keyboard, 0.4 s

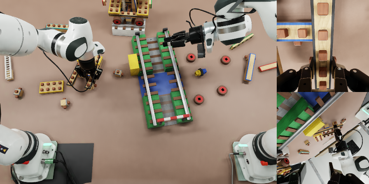R 121 816 559, -93 37 0, -22 -54 -81, 50. L -256 976 429, -5 94 -33, 98 -1 -18, 32. Camera 1035, -1 94 35, 100 1 0

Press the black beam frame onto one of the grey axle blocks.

L> x32
